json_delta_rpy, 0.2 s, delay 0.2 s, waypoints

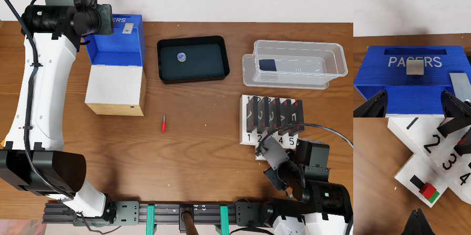R 157 -262 96, 41 -2 -91, 58 -76 28, 0. L 505 240 305, 71 -2 -71, -3 -100 -1, 49. Camera 62 33 786, 32 0 -95, 1 -100 0

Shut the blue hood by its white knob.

{"right": {"position": {"x": -0.1, "y": 0.3, "z": 1.7}, "rotation": {"roll": 0.4, "pitch": -0.5, "yaw": 0.0}}, "left": {"position": {"x": 14.9, "y": -0.6, "z": -11.9}, "rotation": {"roll": -0.1, "pitch": -0.2, "yaw": 0.1}, "grip": 0.55}}
